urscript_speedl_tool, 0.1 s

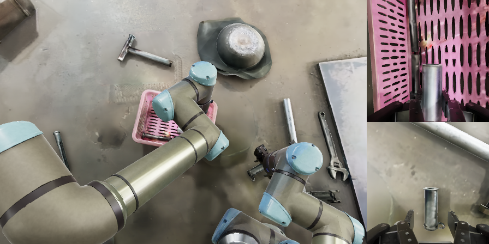R 278 901 64, 0 100 0, 49 0 -87, 54. L 33 937 194, -8 94 -33, 22 34 91, 31. Camera 973, 0 97 24, 100 0 0

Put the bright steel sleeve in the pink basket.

speedl(in_tool([0.000, 0.000, 0.000, 0.00, 0.00, 0.00]), a=5) # right
rq_move(100) # right
speedl(in_tool([-0.004, 0.010, 0.008, 0.00, 0.00, 0.00]), a=5) # left
rq_move(255) # left
